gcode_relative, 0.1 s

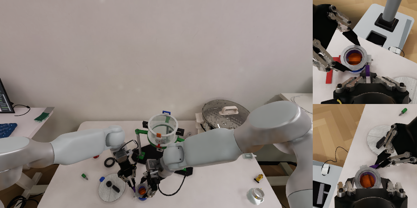R 373 72 54, -12 49 -87, 97 24 0, 64. L 390 119 39, -41 -25 -88, -50 86 -2, 9. Camera 100 -9 833, 76 2 -65, 2 -100 -1

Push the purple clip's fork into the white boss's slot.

T1 G91 G1 X0.0 Y0.0 Z0.0 A0.0 B0.0 C0.0 S23.0
T2 G91 G1 X-0.6 Y-0.4 Z-0.1 A0.0 B0.0 C0.0 S0.0
